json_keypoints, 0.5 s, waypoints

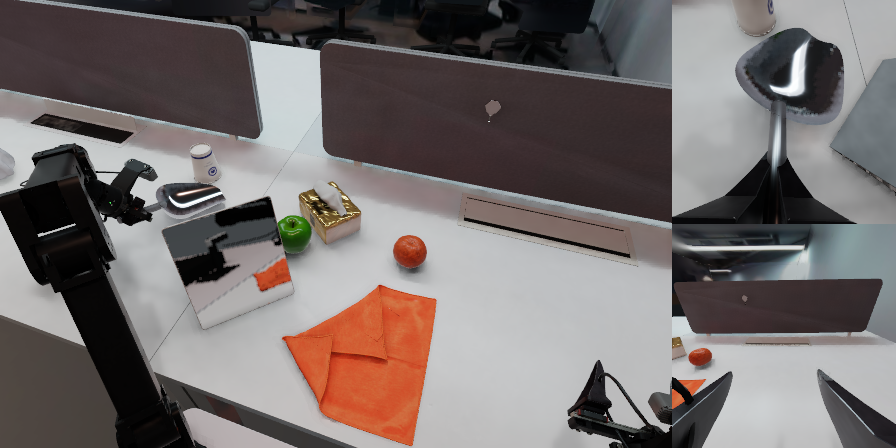R 246 -296 180, 100 2 3, 2 -100 1, 88. L 393 613 67, 50 -13 -86, -21 -98 3, 2. Camera -72 19 697, 66 21 -73, 30 -95 0
{"right": {"points": [125.7, -298.1, 176.6, 244.6, -241.8, 179.5, 246.7, -349.6, 180.2]}, "left": {"points": [333.0, 629.0, 169.7, 390.2, 602.4, 67.1, 394.9, 623.7, 66.5]}}

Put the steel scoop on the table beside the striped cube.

{"right": {"points": [125.7, -298.1, 176.7, 244.6, -241.8, 179.6, 246.7, -349.6, 180.3]}, "left": {"points": [332.2, 628.2, 183.4, 391.9, 601.9, 82.1, 396.3, 621.4, 81.7]}}
